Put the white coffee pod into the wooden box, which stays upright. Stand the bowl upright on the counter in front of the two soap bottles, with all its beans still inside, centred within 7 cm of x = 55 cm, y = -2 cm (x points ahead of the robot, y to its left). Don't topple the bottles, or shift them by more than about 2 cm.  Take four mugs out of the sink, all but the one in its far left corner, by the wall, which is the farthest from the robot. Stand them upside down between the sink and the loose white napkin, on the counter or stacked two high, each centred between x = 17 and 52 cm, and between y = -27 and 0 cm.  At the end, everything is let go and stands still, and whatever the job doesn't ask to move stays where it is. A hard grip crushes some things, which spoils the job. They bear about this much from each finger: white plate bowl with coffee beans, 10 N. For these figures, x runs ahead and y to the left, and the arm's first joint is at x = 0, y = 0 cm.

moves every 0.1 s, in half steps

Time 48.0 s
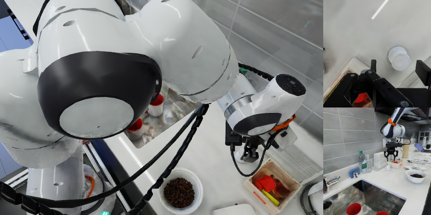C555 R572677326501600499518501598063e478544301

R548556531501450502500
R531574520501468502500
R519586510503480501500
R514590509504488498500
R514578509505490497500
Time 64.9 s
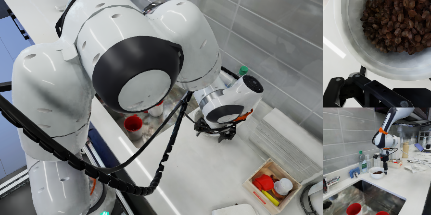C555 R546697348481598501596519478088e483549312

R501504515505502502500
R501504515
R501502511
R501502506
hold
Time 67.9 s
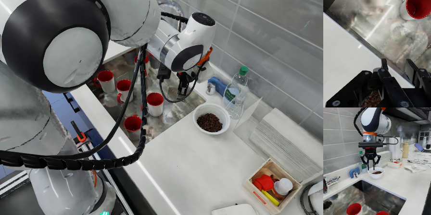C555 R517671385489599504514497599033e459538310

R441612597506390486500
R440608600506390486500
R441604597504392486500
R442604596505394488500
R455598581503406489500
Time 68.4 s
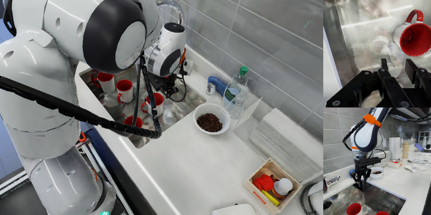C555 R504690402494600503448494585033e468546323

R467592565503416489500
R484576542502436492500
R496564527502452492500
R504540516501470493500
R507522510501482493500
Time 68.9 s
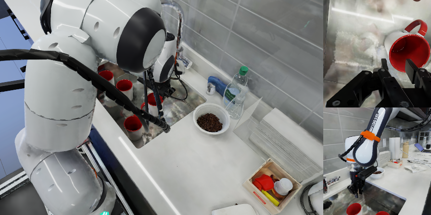C555 R499702409495600503423494563033e475553331

R510508506499490494500
R509502504499492494500
R508502502499494494500
R507502501499496494500
R506504499
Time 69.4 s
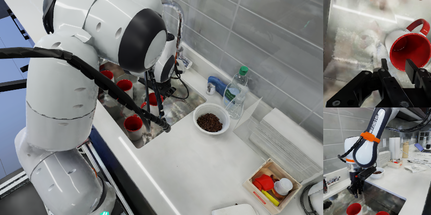C555 R500702409496600503420495560033e475554332

R503502501
hold
hold
hold
hold
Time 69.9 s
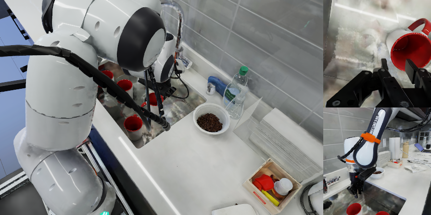C555 R500703409498600503420496560033e475554332

hold
hold
hold
R500522500
R498542501499498503500
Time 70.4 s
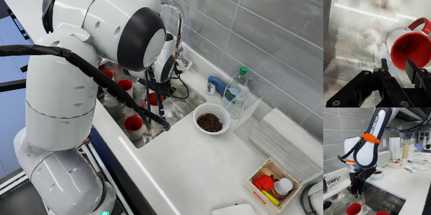C555 R500703409498600503420496560033e475555333

R499568503
R498584505
R498588508
R498586510
R498570510
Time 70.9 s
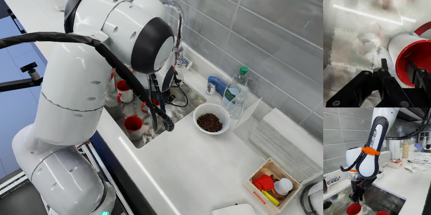C555 R500717409497600502420496560033e479562339

R501556511
R503538510
R502524508
R502514508
R503510505
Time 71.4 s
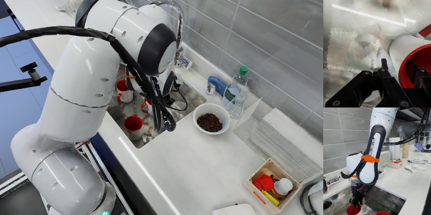C555 R500724410496600502420496560033e481567343

R502504504500500500468
R501502502500500500468
R501502502500500500471
R501500502500500500481
R502502499498500501490
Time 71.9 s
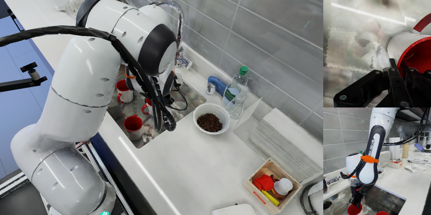C555 R500724411497600503420495560008e481568343

R499504494498500501492
R499504494498500501492
R499504494498500501492
R499504494
R499504494
R499504494
R499504494
R499480494496500500492
R499456494495502498492
R500412491490502494492
R501368493489502492492
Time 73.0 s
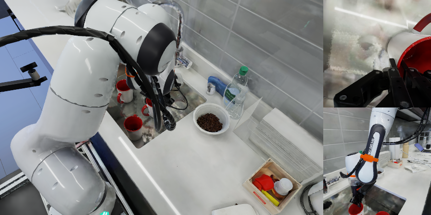C555 R500722409497600499420498560008e480566342

R507324483486502487492
R508296468483502482492
R509290441480504479492
R509296418479504477492
R511306401476504476492
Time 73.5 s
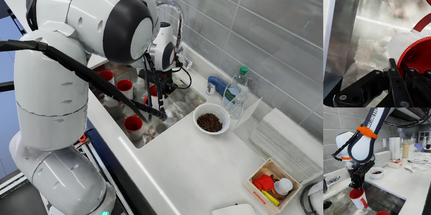C555 R505693402506599484422514560008e468550331

R518314393475504475492
R521324387473504471492
R522330384472502469492
R525342376469502467492
R525352369465502464492
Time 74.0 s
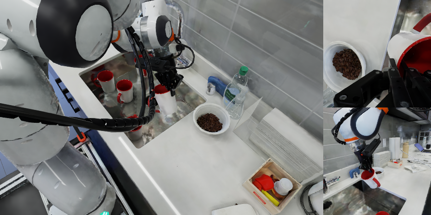C555 R511666382521590463428540556008e456539317

R529376355461502460492
R532396347456502455492
R534434339452502453492
R536462334450502452492
R536500338451500456492
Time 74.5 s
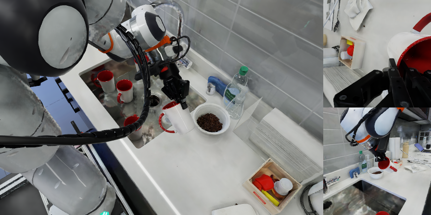C555 R520653353542565437445574540008e451537311

R536528343452500457492
R535554357457500462492
R534572369462500466492
R530576391466500470492
R527572406468500474492
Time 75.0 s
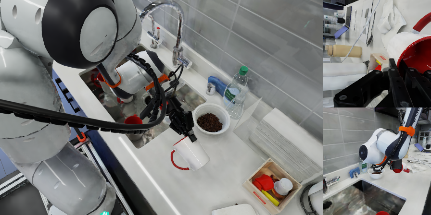C555 R527664327553535423465592518008e459541320

R522562427472500477492
R517552443475500479492
R513540466479500482492
R509530484483502484492
R509514500488502490492
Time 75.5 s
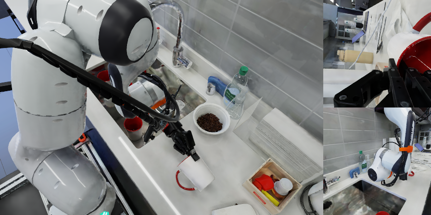C555 R529675316556518419475597505008e470551332

R506500506493500495492
R503490510
R500482509
R499480507
R498482505
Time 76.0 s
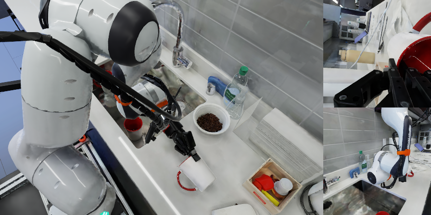C555 R530677317556516419477597503008e472554335

R497484504
R496488502
R496490500
R497492499
R496494497
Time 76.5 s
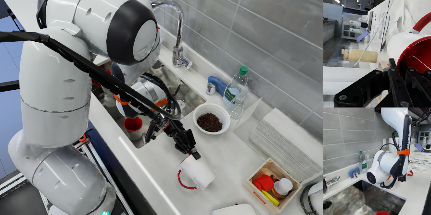C555 R531675318557515419478598503008e471554335

R495498496
R494500494
R494500494
R494502494
R495502496
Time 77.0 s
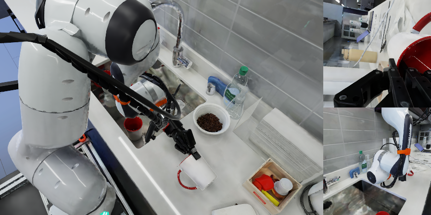C555 R530675318557515419478597502008e471553334

R496502497
hold
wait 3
R501512502504500495492
R504522503507502492492
R506530503510502488492
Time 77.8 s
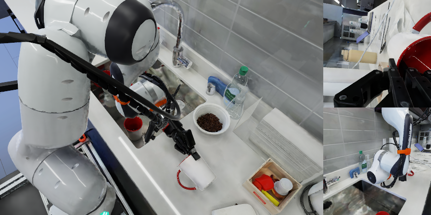C555 R530675317557515419478598503008e471553334

R507540505512502484492
R509546504512502484492
R512548505512502484492
R514544506509500486492
R515540508506500490492
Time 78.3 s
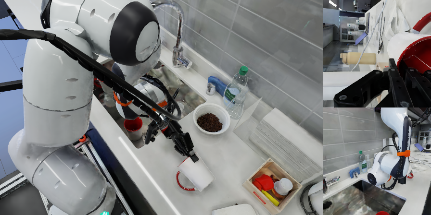C555 R529679317556517419483598509008e472555336

R515534508504500491525
R515528508503498494525
R515524508503498494524
R515522508503498494514
R515522508503498494500
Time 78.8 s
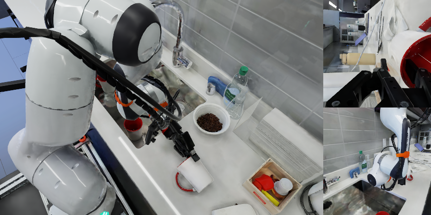C555 R530680317556517419484598509034e473556337

R513522507503498494500
R513522507502498495500
R507520505
R505516504
R502508504
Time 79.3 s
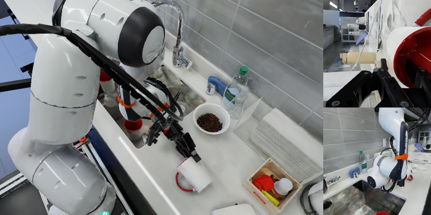C555 R531683318557516419487599510034e475559339

hold
hold
R485488519
R471480536
R457464552510502502500
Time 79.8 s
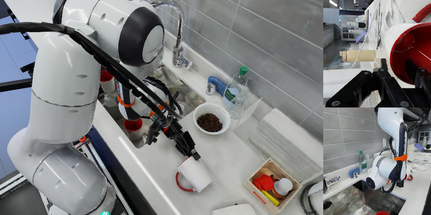C555 R531683321558516420487599511034e474558339

R446448560520506503500
R450430547539514504500
R459420529556520507500
R470428503569530511514
R474440477576538514514
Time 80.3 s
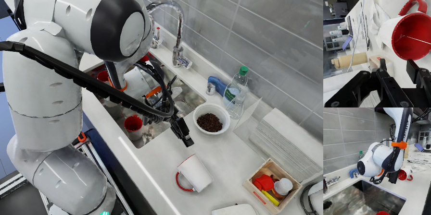C555 R525676331551538422490592538041e465548329

R477450460576542516521
R478458455576542519512
R478466455576542519520
R477470460576542519511
R481476460574544520518
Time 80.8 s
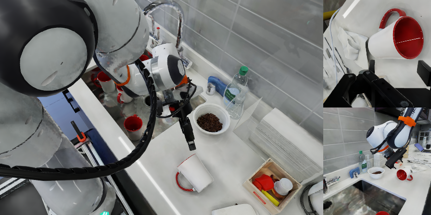C555 R525670327525574438500564577067e454536305

R486480460572546521509
R493488456567548523514
R500496457566550526506
R508504455562552531509
R517512455560552532500
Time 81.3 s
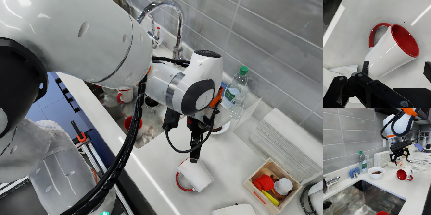C555 R527669319496595470523530592085e448534292

R529518453555552536500
R541522453550554539500
R553530451546554544500
R559536448542552550500
R564542450542552553500
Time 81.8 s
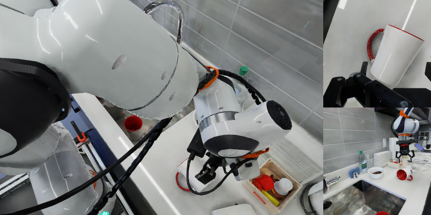C555 R533673309468594508553511584086e461537293

R568546453540550554500
R566548458540548554500
R563546464540546554500
R551542477536540547500
R543536486531534542500
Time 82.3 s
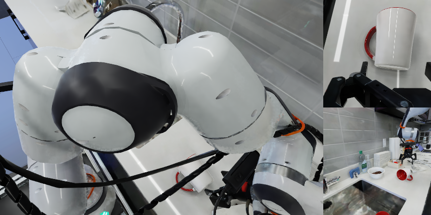C555 R541680299449576539574515566086e487549298

R528526501527524533500
R516516514523516526500
R513506520517510516500
R512496523514506509500
R511490521512504505500
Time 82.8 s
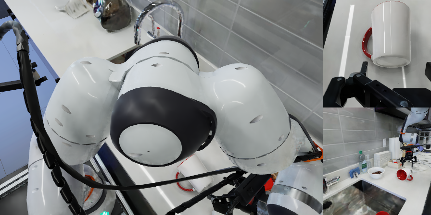C555 R542685298443567548576521561086e499559297

R510484519511504503500
R508484516510504502500
R507486517510504502500
R505490513508504502500
R502494508505502502500
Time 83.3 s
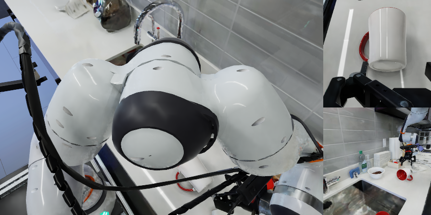C555 R543683300443564551577520561086e499559297

R502498504
hold
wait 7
R483512502499502498500
R469524505499504498500
R454540515
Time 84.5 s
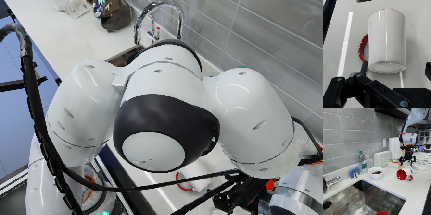C555 R542684301443563553577520560086e500559296

R445552525498506496500
R444554532
R447552537
R454542533499498494500
R462534527499498494500
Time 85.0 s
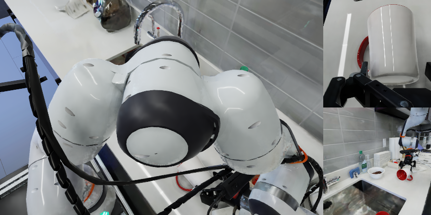C555 R535692306443563554579521558086e500560298

R471524518501498493500
R476518510501500493500
R482512505501500493500
R484510504499500494500
R486508503499498494500
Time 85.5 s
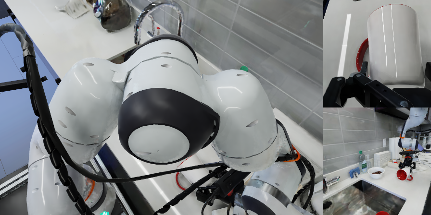C555 R533694308444562554579521558086e500560299

R487508505499498494500
R487506505499498494460
R488506502499498494460
R488506502499498494460
R489506501499498494460
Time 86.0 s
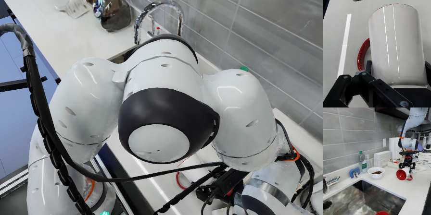C555 R532694308443562554579521558075e500559299

R489506501499498494460
R489506501499500494460
R489506501
R491506500
R493506499
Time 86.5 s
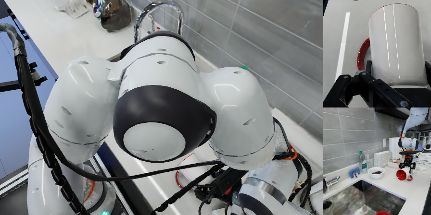C555 R532694309445564554579520558075e498558299

R495506498
R495484498
R496460500
R501434502492492484490
R506410503483488473490
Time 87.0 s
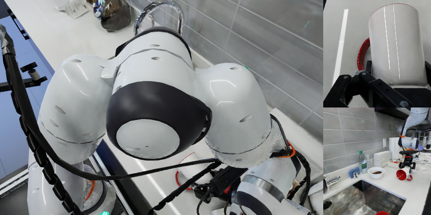C555 R532693309447567552579517559075e495555299

R518394508469478462490
R524386519459472461490
R528386526451470458490
R531392529446470458490
R534402525447470456490
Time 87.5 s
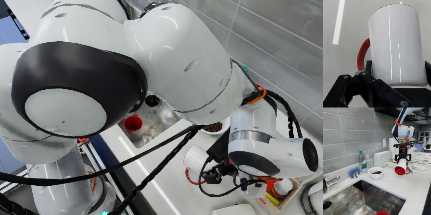C555 R539678313461590520570515570075e474542300

R536410521446472454490
R542422519450472449490
R546430519451474447490
R552444520457474441490
R555454523461476439490
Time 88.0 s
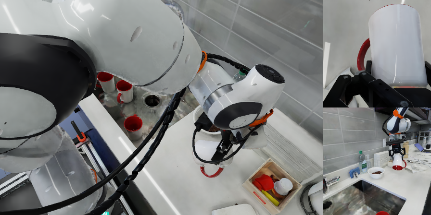C555 R548668319492599486559516579075e460536297

R558470524468478435490
R562484523475478432490
R562498523481480431490
R562508523486480431490
R558514519488484439490
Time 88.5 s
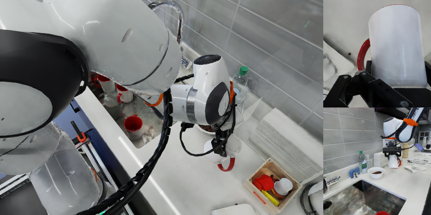C555 R556670326536589474549506587075e458536298

R560520515488486443490
R561522508488490452490
R560522507489492458490
R559518505488494465490
R562512501489498470490
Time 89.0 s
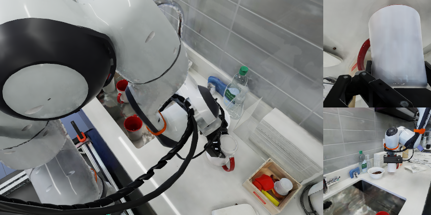C555 R558678328557578474541500591075e464538303

R561498499490500476490
R559486500491502480490
R558476499494502480490
R555470498495502482490
R554468496495502482490
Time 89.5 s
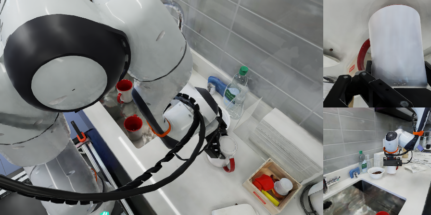C555 R559680329560575473540501592075e467539306

R552468495494504485490
R544474497495502487490
R530484500498502492490
R513496500
hold
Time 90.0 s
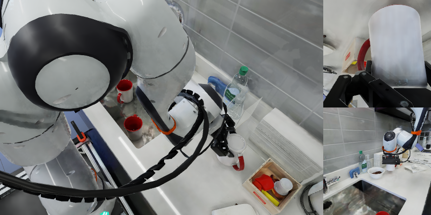C555 R566676328564571471541500591075e467540306

R496504497
R496502497
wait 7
R499510498
R499522498
R500532500
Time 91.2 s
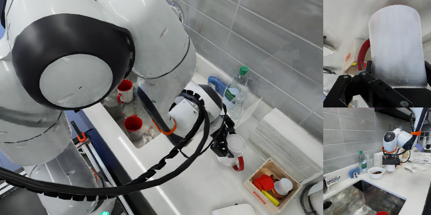C555 R565678328565571471541500591075e468540307

R500542500
R501540502
R505534504
R507522505500500500514
R510514506500500500513
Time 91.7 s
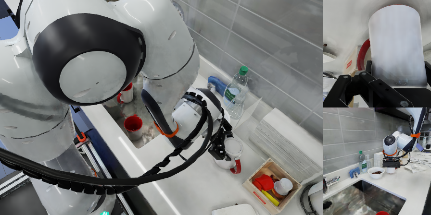C555 R565682328564571470542500591079e471542310

R507508505500500500513
R506508503500500500506
R501512502
R497514499
R497514499
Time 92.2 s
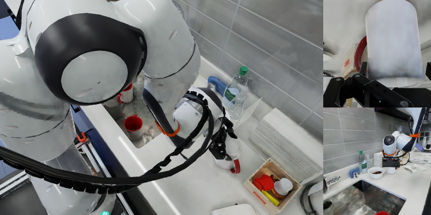C555 R566682328565570471541500591088e471542310

R497514499
R500510500
R501506502
R503500501
R486480508
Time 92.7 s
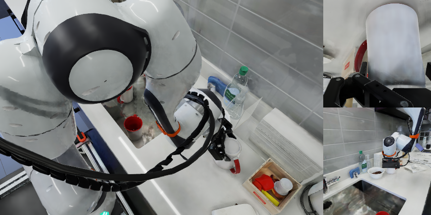C555 R566684329564571470542501591088e472542310

R469462514
R448432521498494508500
R429406524492488518500
R407408529485476531487
R392422535482466539487
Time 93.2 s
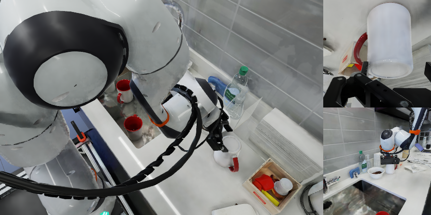C555 R560675335560575472536507593080e464539306

R362454546478456548467
R341480559477448555477
R325500571477440560463
R319510578479436563473
R320516580482430564479
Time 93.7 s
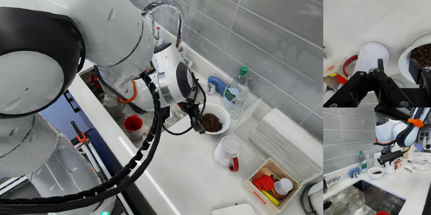C555 R534673349541589478499525597039e453535301

R323520581485426565490
R328528580489422565500
R332536580492422566500
R336554576498420564500
R342570573503420564500
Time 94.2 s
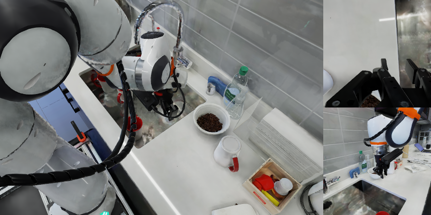C555 R504680365512598484446519582033e450535304

R356590565505422561500
R370602562512426557500
R399604556515434549500
R423602550515442542500
R456584537514456531500
